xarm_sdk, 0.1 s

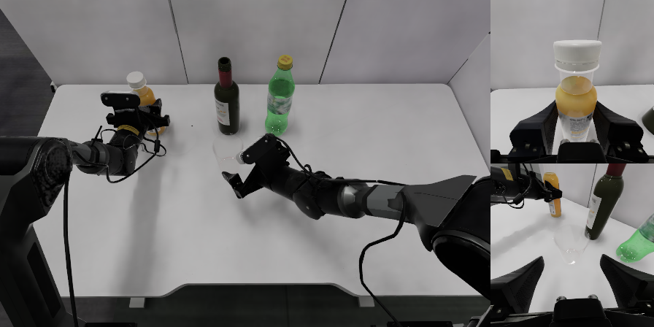R 366 41 90, 60 58 -54, 69 -72 0, 98. L 533 289 95, 95 -4 -31, -4 -100 -1, 53. Camera 22 36 683, 50 0 -87, 1 -100 0
right.set_servo_cartesian([366.2, 40.8, 89.6, 179.9, -57.1, 44.0])
right.set_gripper_position(839)
left.set_servo_cartesian([532.8, 288.6, 95.3, -179.0, -71.8, -3.4])
left.set_gripper_position(454)

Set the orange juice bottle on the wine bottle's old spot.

right.set_servo_cartesian([351.8, 26.1, 107.6, 179.3, -57.8, 44.6])
right.set_gripper_position(850)
left.set_servo_cartesian([526.3, 292.8, 109.1, -179.4, -73.0, -3.0])
left.set_gripper_position(108)
